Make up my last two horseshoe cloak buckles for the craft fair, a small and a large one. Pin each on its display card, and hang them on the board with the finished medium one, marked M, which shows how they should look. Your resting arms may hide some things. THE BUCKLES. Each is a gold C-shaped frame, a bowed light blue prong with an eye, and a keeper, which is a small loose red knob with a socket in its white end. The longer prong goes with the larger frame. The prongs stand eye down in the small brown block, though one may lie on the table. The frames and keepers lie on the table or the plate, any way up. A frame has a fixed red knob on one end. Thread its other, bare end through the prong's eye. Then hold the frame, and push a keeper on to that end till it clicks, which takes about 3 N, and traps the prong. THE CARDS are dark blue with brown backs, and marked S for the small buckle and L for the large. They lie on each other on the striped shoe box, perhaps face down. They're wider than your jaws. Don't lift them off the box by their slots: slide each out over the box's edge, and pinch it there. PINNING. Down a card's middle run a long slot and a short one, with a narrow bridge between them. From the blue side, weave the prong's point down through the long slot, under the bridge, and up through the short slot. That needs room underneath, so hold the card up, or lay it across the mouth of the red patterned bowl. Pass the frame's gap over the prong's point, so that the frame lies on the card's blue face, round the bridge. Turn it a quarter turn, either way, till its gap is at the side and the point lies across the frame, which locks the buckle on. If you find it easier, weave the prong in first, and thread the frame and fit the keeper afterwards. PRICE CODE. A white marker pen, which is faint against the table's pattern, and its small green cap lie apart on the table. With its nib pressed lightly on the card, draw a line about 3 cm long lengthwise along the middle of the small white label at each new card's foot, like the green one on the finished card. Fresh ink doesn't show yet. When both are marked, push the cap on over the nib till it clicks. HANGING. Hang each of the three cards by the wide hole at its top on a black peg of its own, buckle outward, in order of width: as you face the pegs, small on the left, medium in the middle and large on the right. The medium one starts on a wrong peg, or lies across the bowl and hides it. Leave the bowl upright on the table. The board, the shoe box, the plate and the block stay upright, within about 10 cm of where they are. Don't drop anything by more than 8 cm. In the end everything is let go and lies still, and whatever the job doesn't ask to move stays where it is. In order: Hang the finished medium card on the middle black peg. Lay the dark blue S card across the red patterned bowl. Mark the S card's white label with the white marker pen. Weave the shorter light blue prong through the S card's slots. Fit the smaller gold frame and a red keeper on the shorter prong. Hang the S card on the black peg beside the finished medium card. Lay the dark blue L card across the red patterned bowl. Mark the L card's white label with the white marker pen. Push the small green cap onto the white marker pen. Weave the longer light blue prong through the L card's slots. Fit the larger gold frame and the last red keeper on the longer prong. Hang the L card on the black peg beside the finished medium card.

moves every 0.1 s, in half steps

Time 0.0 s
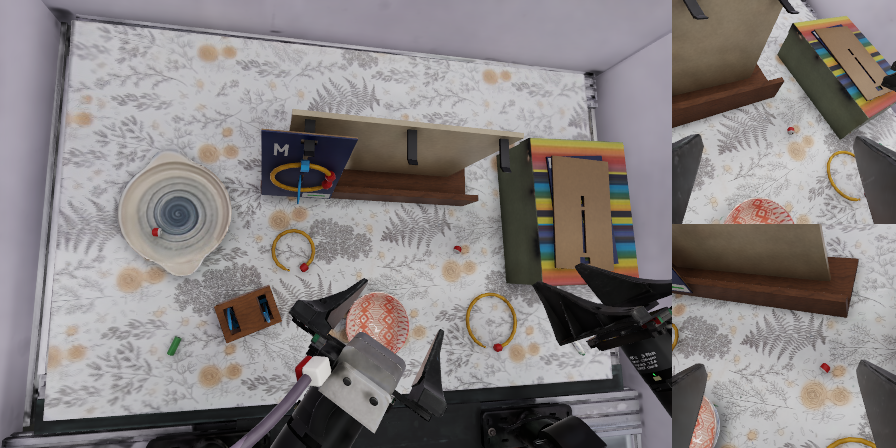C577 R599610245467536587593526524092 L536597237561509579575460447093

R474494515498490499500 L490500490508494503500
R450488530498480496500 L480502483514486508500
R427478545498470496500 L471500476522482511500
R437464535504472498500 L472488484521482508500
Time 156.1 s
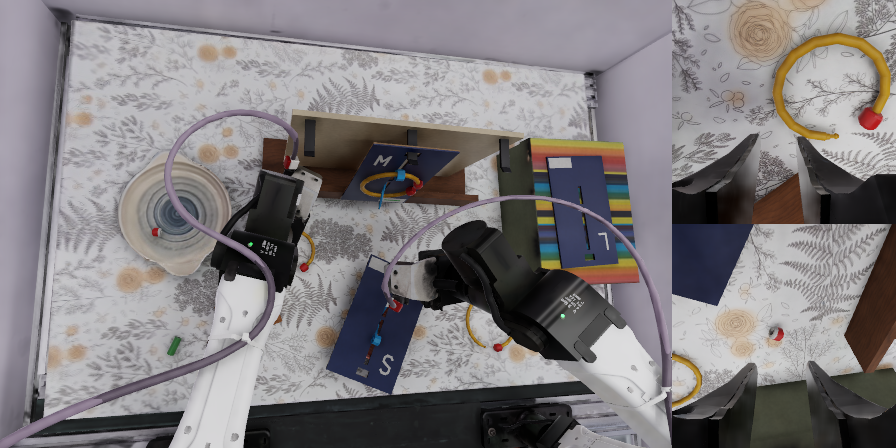C577 R577649250492598519484480597030 L502665258517595526592495460023

R546538509476436492500
R547538507476436492500
R549546504473436493500
R551552498472436491500
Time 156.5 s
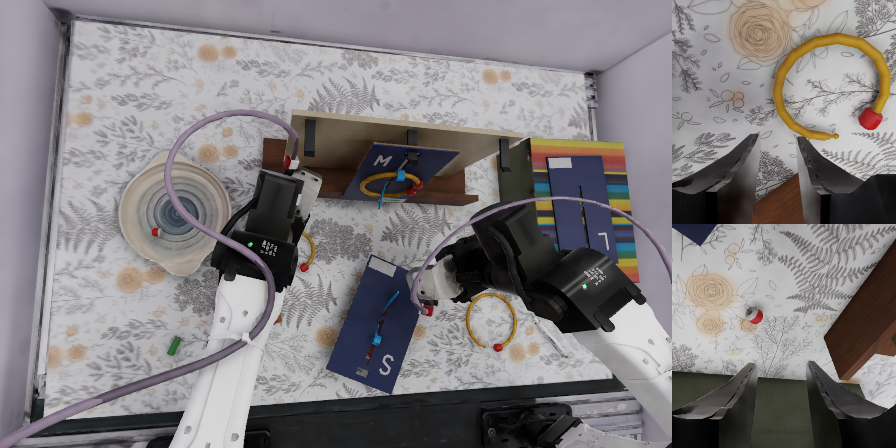C577 R585651254491599512459486590030 L502665258517595526592495460023

R549556494472438491500
R543560489470442493500
R536560485470450493500
R520550480474464495500
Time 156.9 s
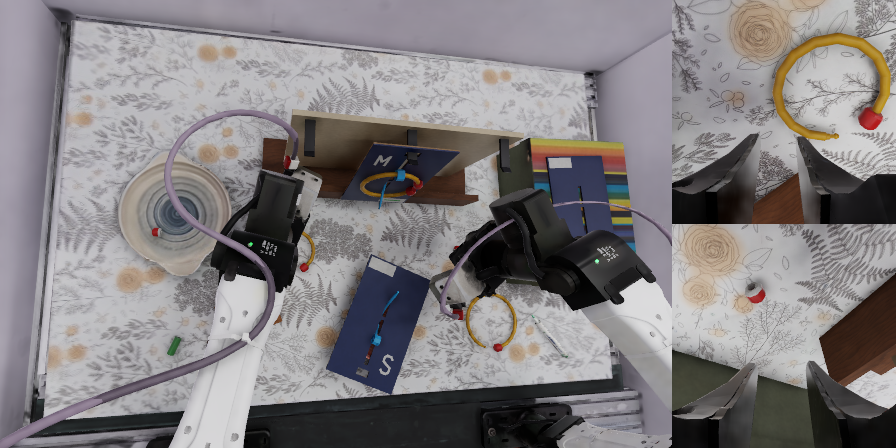C577 R592654257492600504439492578030 L502665258517595526592495460023

R511548476477474498500
R505550474478480499500
R506552475480484497500
R507550480481488499500
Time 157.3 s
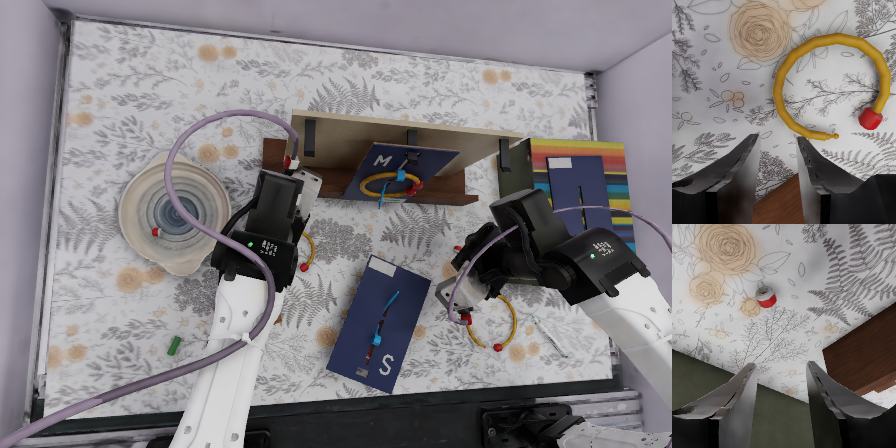C577 R594657256493600500431495572030 L502665258517595526592495460023

R505548484481490499500
R505550484481490499500
R505550484481492499500
R504544481483494500500
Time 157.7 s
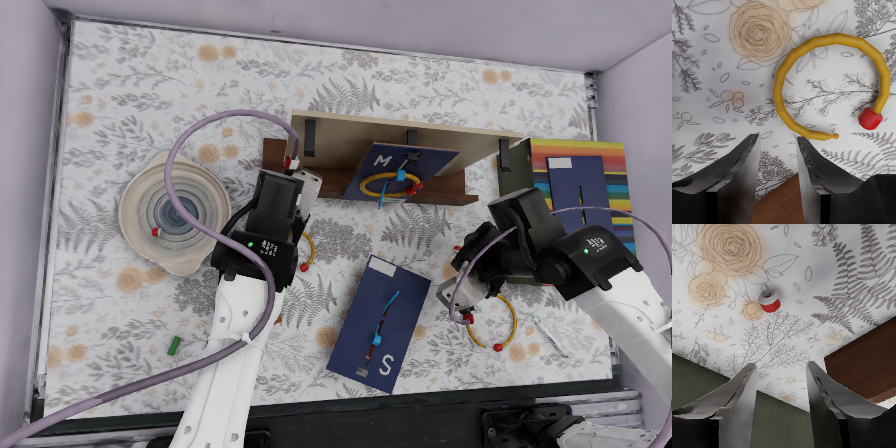C577 R595660256494600498428497570030 L502665258517595526591495460023

R501538481483496500500
R499534482486498499500
R499530482486498499500
R497530480486498499500
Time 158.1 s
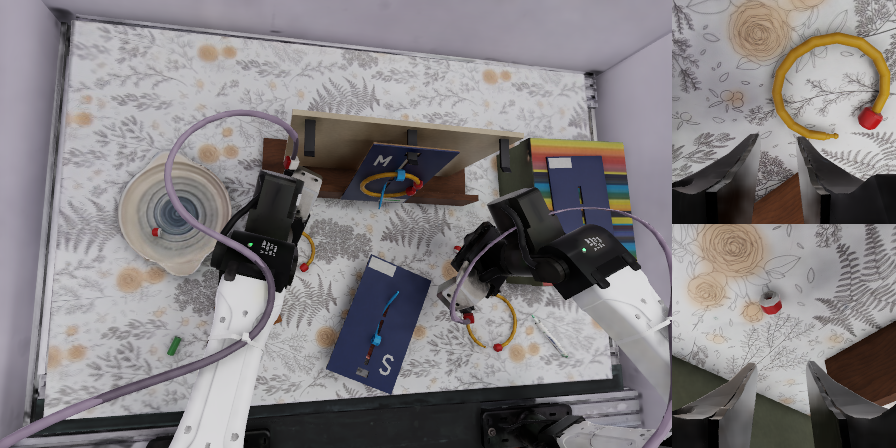C577 R595661256494600498428497569030 L502665258517595526591495460023

R497530480486498499500
R499528482486500499500
R499520484488500499500
R500508490493500500500
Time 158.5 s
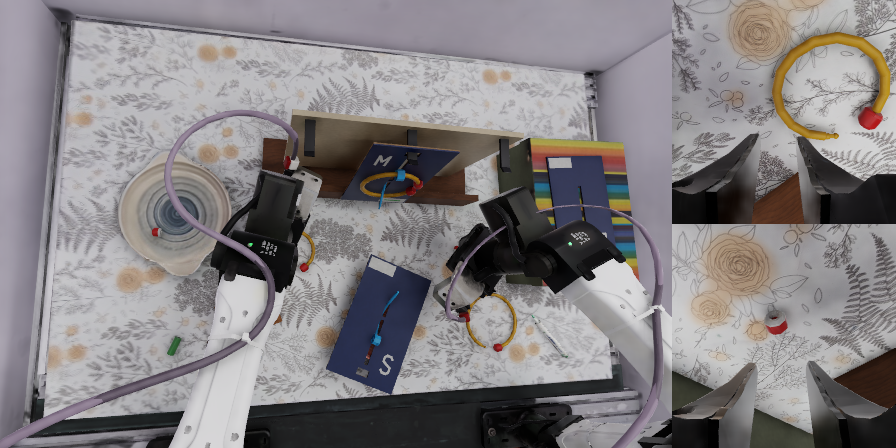C577 R595665255494600493427500569030 L502665258517595526591495460023

R500498493
R501496496
R501496498
R500496500
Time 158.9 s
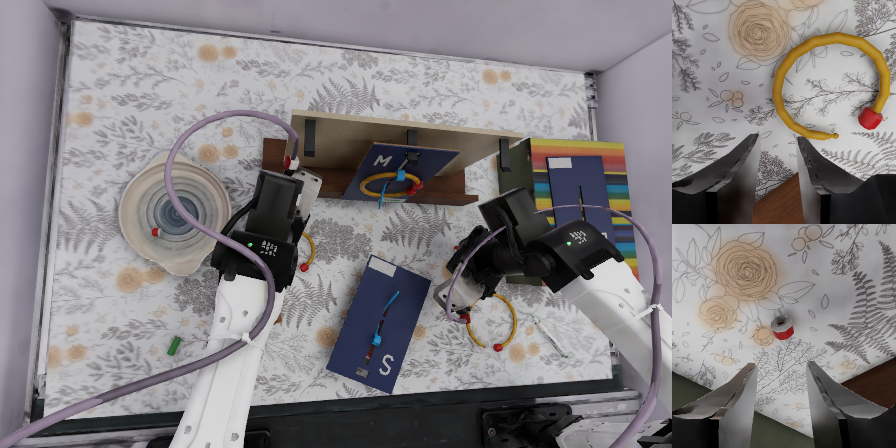C577 R595665254494599491427502569030 L502665258517595526591495460023

R499496502
R500496503
R498496503
R498496503
R499496504
R499496504
R498496503
R499496504
R500496503
R499496504
R498496503
R499496502
R497514500502492501500 L504516505
R497526500502484501500 L507528508
R497538498502480501500 L507536510
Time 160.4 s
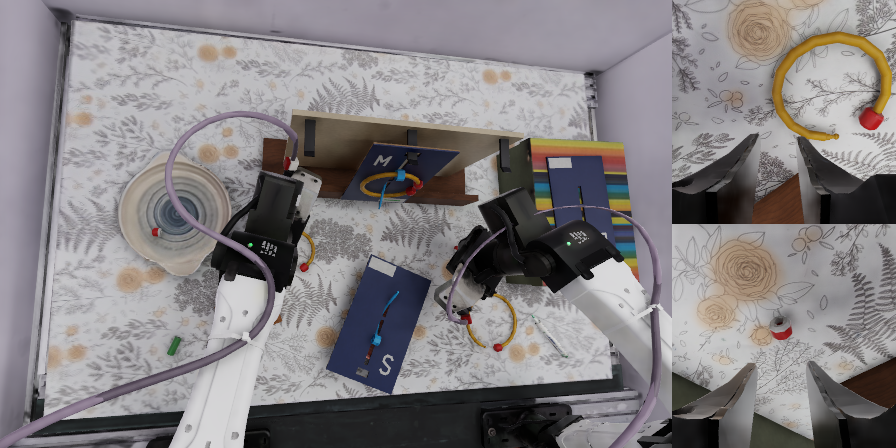C577 R595665254494599491426501567030 L502665258517595526591495460023

R499538494500484500500 L509534512
R499540492498490499500 L510532513
R499536494498494499500 L511528516
R500540493 L512528517
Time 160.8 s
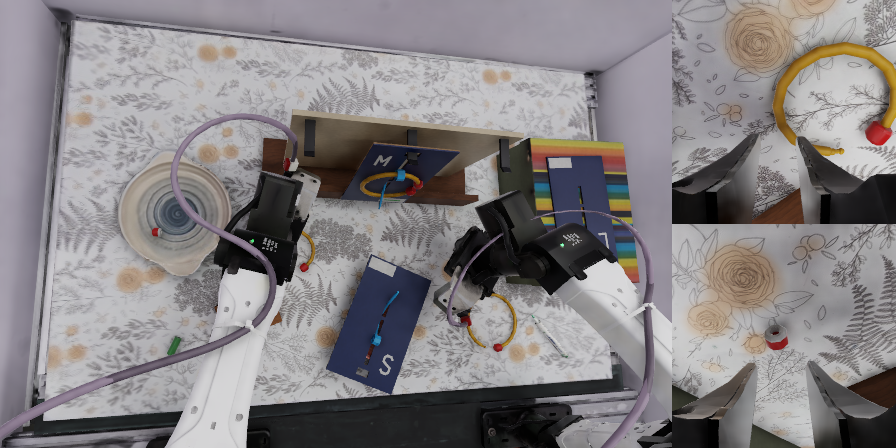C577 R594667254493599492422500563030 L503669258517595525591495460023

R502544491 L512530514
R503546490 L513530512
R501544488497496498500 L512528511
R501540488 L512524511
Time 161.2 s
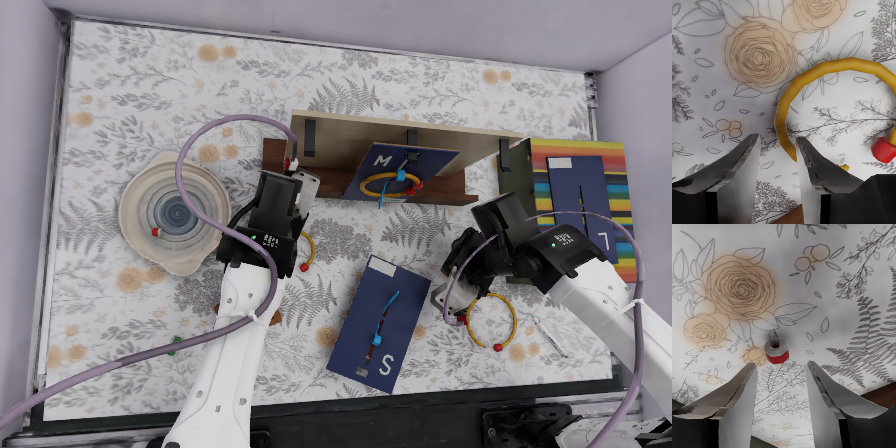C577 R595671254493599492422500562030 L503672259517595526592495460023

R501534488 L510520510
R500528490 L510514507
R501526488 L510512507
R501526488 L508512506
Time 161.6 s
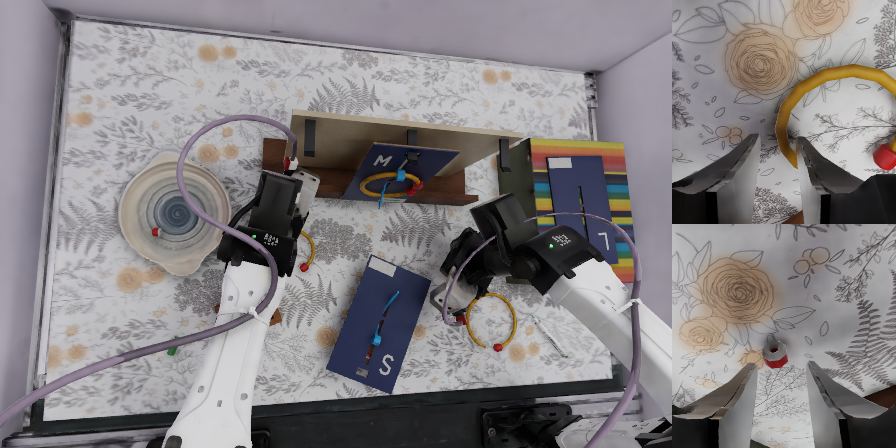C577 R594672255493600493422499562030 L503673260517595526592495460023

R502526487 L509512504
R501522488 L508510503
R500512493 L506506502
hold
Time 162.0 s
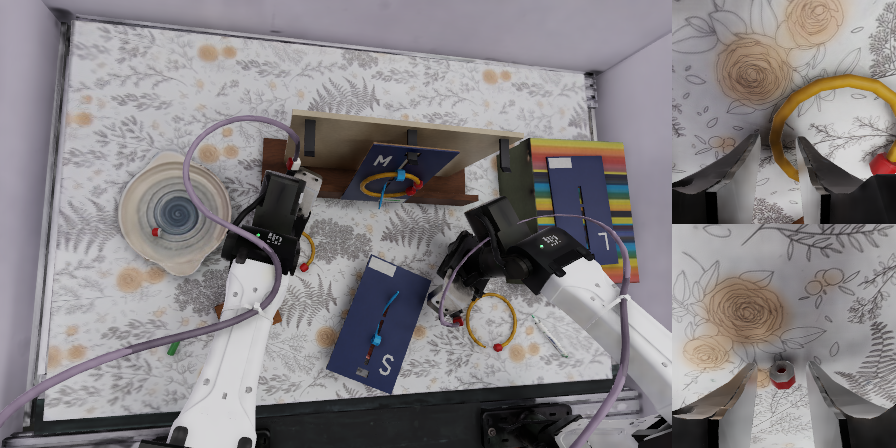C577 R595675253494599491421501562030 L504675260517595526592495460023

hold
hold
hold
hold
R503498500500500500481 L498500499500502500483
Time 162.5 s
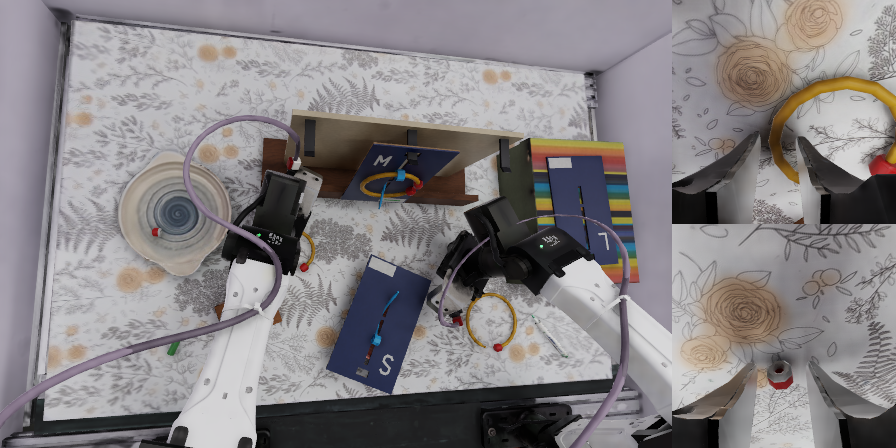C577 R594675253494599491421501561028 L504675260517595526592495460020

R503500500500500500481 L497500500500502500483
R501500498500500500486 L497500500500502500489
R501498498
R501500498
hold
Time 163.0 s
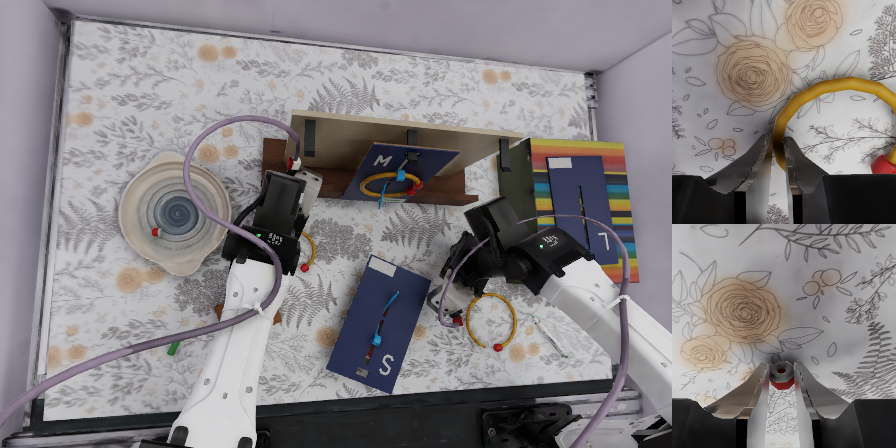C577 R594675253494599491421501561015 L504675260517595526592495460008

R501498498500502500485 L500500500500502500492
R503500500 L500500500500502500492
R501498498 L501500498500502500492
R501500498
R501500498
R501500498
hold
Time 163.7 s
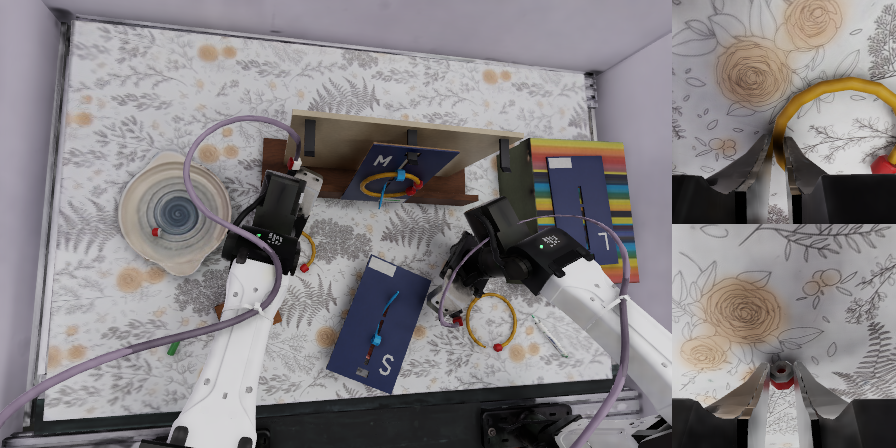C577 R594675253494599491421501561015 L504675260517595526591495460008

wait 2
R496470495 L507478480
R493442490500504500490 L513454462
R477430473504516505490 L534440451511508498493
R461420466509528512490 L556426447520516497493
R454424471514530515490 L559426464526516495493
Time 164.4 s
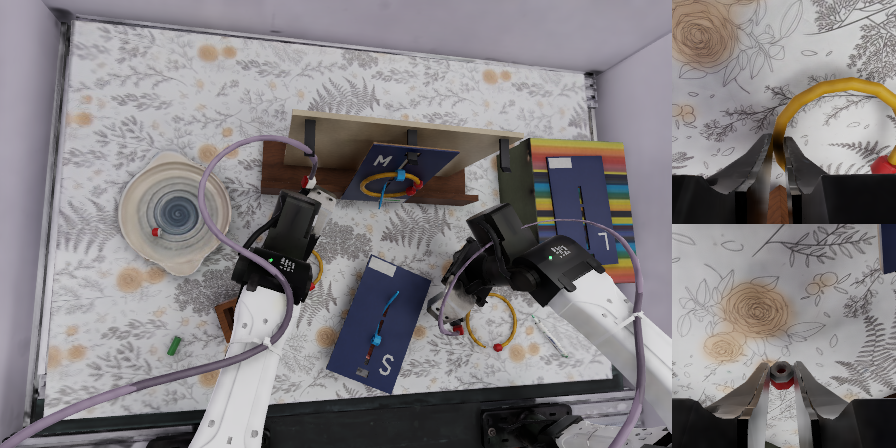C577 R592668249493599493425500566015 L509670252519595526588495452008

R453440460510534517490 L550414487523514492493
R453456455505538516490 L532406501516510489493
R454464458505538516490 L520406503510508490493
R449462462506538519490 L514388508504504485493
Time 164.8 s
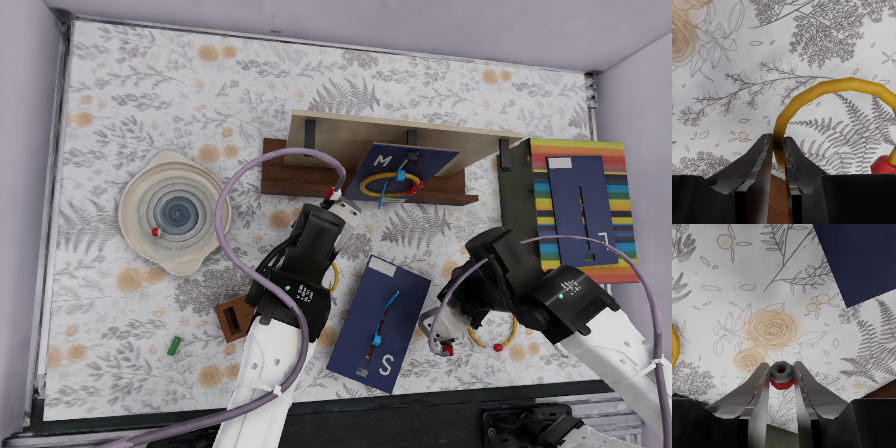C577 R588663241489599496436496577015 L515662250523593530584496446008

R449460465509538522490 L507376510500500480493
R449460467509540522490 L500372510497498478493
R446460462509542524490 L517382500492502477493
R441460462508544526490 L542396487488510479493
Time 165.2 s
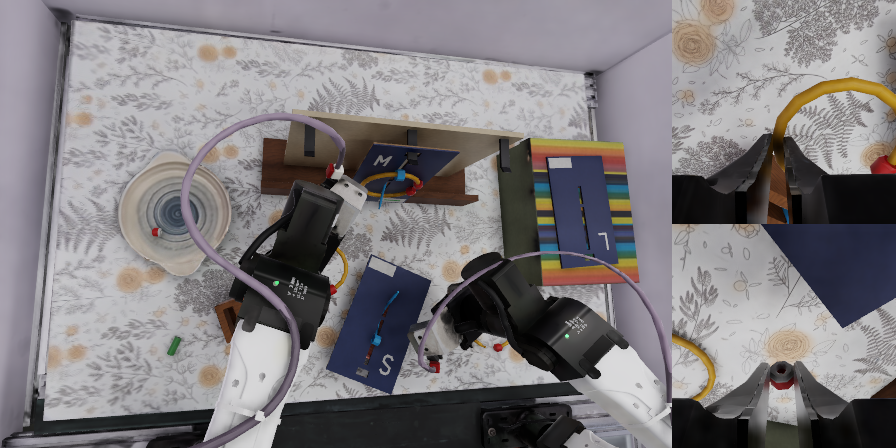C577 R583659234484599502450490586015 L515646254531590529584489447008

R448466469509540524490 L555418479489512482493
R451466476509538524490 L570458472487518490493
R453468480509538524490 L582494466487520498493
R453468480508538523490 L591510465488522503493
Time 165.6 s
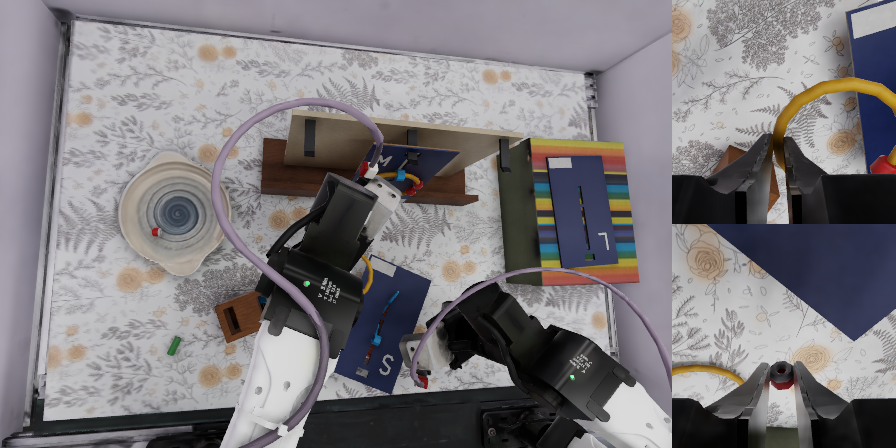C577 R578657227478597507466486593015 L526642251536591522577484439008

R451468481511540523490 L593514469492522504493
R452468484511540523490 L586510474499520504493
R455468487512540524490 L581512478501518506493
R456468489512540524490 L578516478504516508493
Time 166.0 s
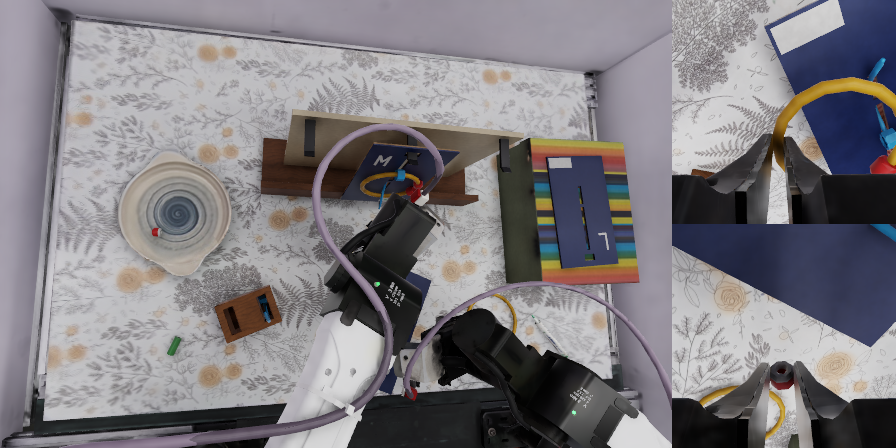C577 R573655221474596512483483597015 L539647244535593512568484428007

R456468492511540526490 L579518481507516508493
R453468493513540527490 L577520480508516509493
R462472501511530523490 L555506493509508504493
R457470498511536526490 L534492508510500500493
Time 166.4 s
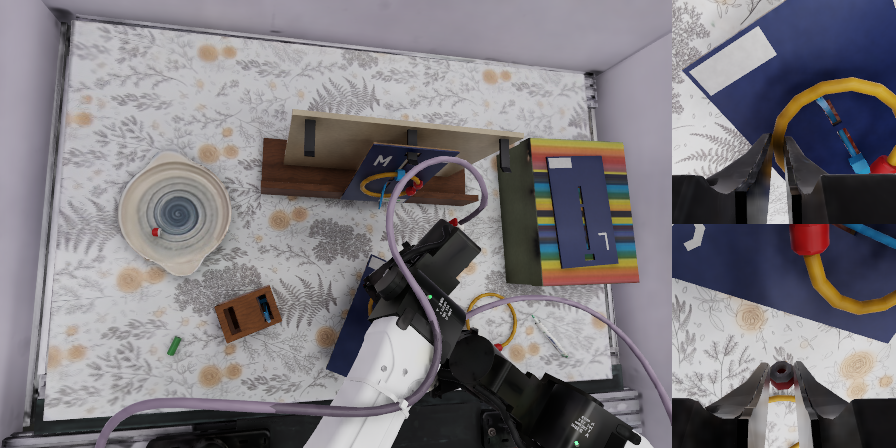C577 R570653217470594518499481598015 L549653237530595507559487420007

R451466496511542528490 L516480519510492497493
R446466490512548534490 L508476526509490494493
R440464488513552537490 L508476523509490494493
R442464494513556540490 L509474522508492493493
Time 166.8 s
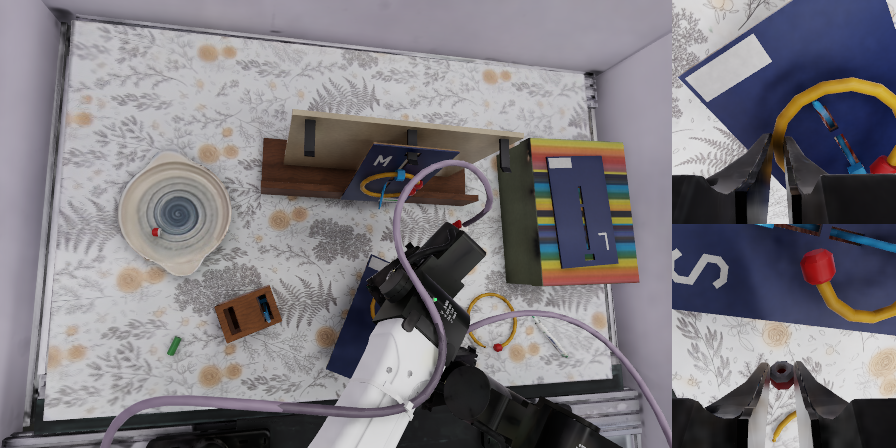C577 R565652212467591526519480596015 L550653238530595509559488420007

R441462499512556541490 L509478519506492495493
R442464502511558543490 L505482514505494496493
R442462502509556544490 L501490506
R440462503511556546490
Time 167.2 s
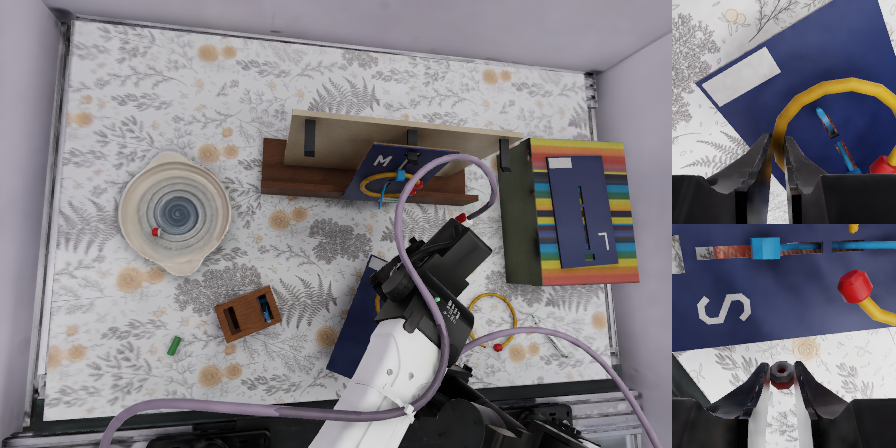C577 R560652208464586536543482588015 L551651240532594512562489422007

R442462504510556547490
R442462507510556547490
R444460508510556550490
R444460511510556550490
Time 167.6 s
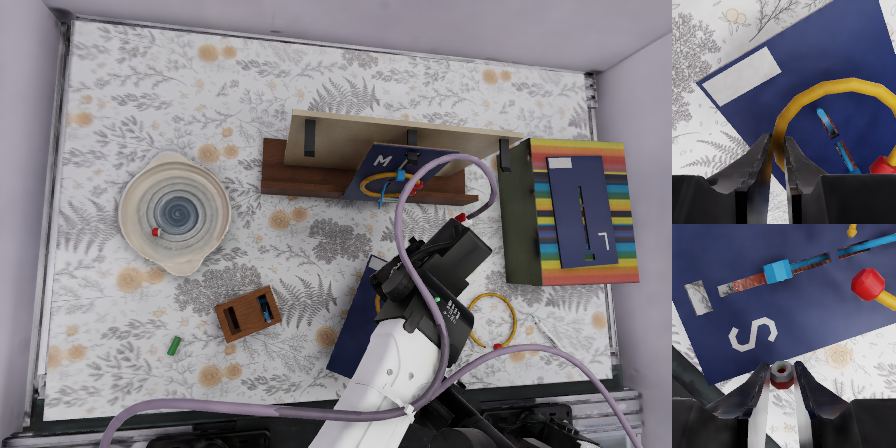C577 R556651206462580546565488575015 L551651240532594512562489422007

R447462511509556552490
R448460514509556552490
R449462515509554552490
R451464516509554552490
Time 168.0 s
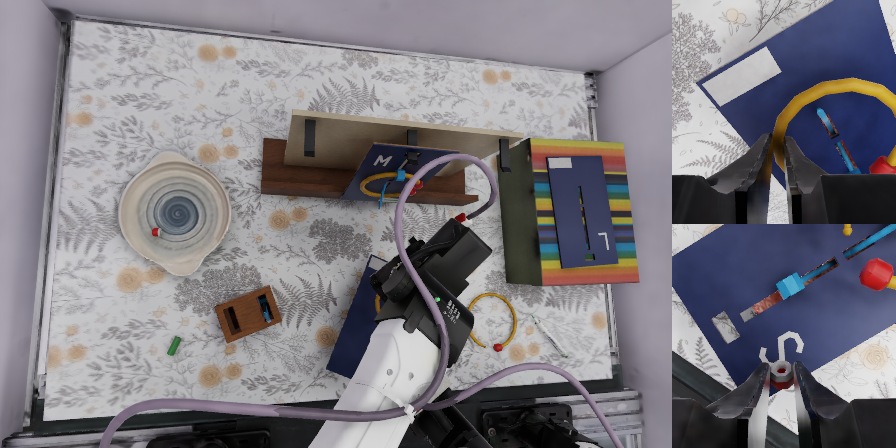C577 R551650204461574555581499558015 L551651240532594512562489422007

R454466518509554552490
R457470518509554552490
R459472519509554552490
R462476521509552552490
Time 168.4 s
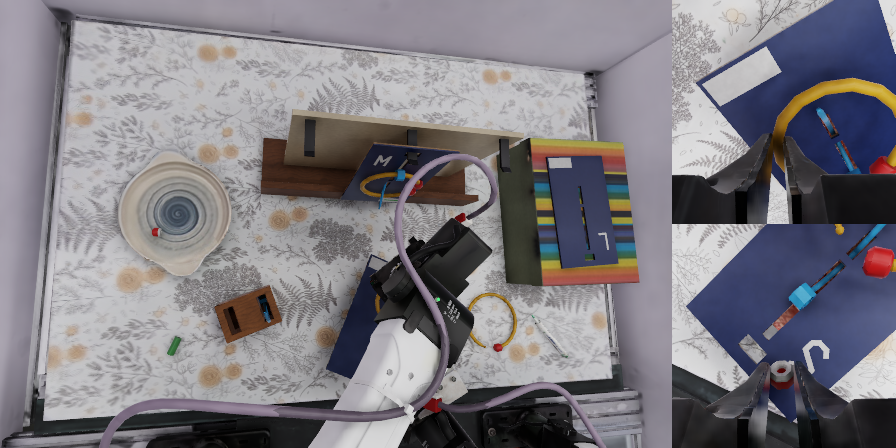C577 R548650204462566565591514539015 L551651240532594512562489422007

R465478524509552552490
R468478526509552552490
R469476525509552552490
R471476526512550551490
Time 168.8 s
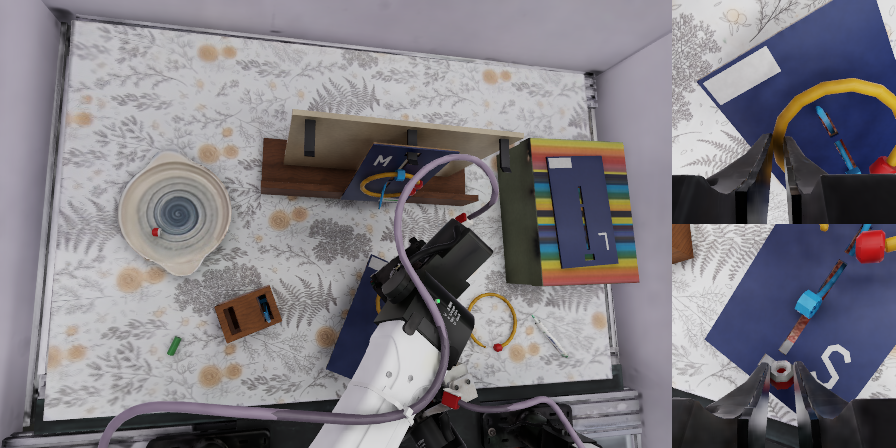C577 R546650205466559573593530519015 L551650240532594513562490422007

R475478527512550551490
R481482529514550552490
R485482531515550554490 L498504499
R487486528513538542490
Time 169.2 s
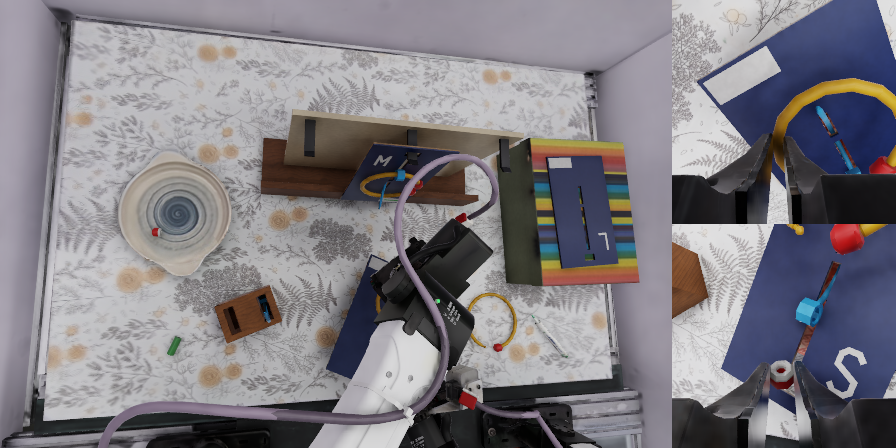C577 R545652207472552581588547501015 L551650240532594513562490422007

R487486525513526532490 L498504499
R487488525512518524490
R486490522511514518490
R486494522509512514490
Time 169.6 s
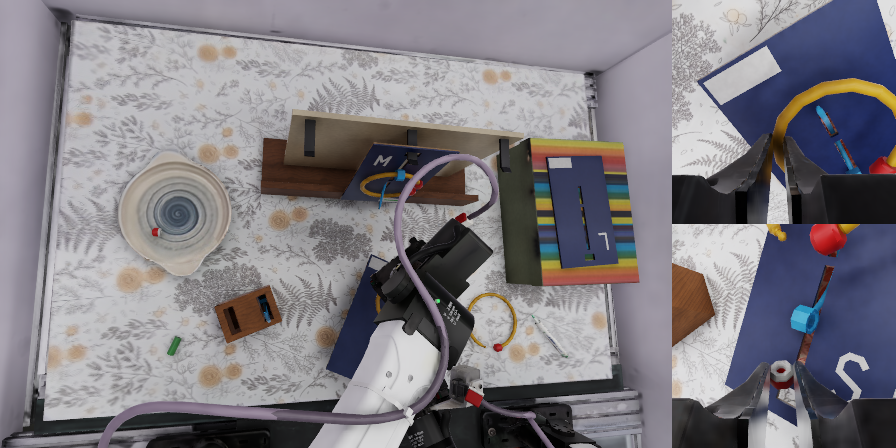C577 R545654208473548583585553496014 L551650240532594513562490422007

R489494522509510512490
R490488520510508510490
R490484517510508510490
R488482516511508508490
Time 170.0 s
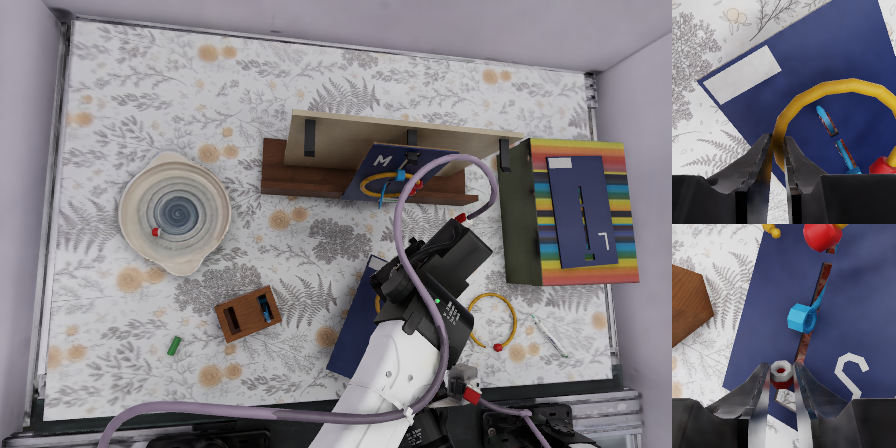C577 R545655208473548584584555496014 L551650240532594513562490422007

R490480517510508507490
R490482517510508507490
R491482516508506506490
R490482510505504506490
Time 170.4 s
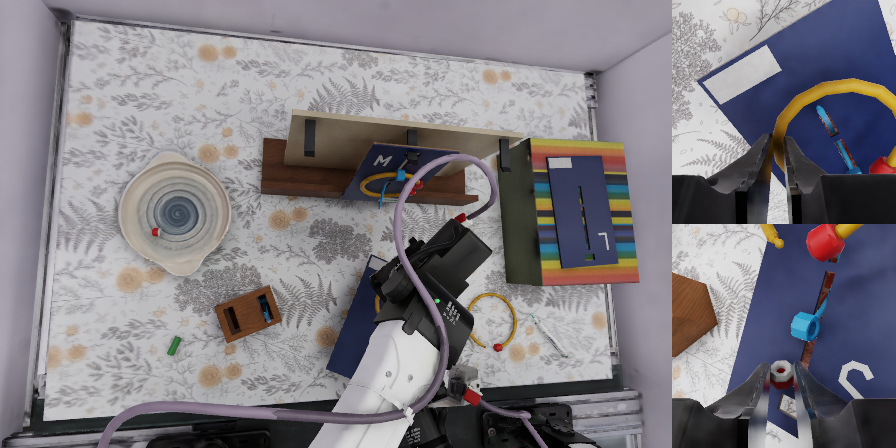C577 R545654209474545586583556496014 L551650240532594513562490422007

R491484506504502505490
R492488504
R492490501
R493492500
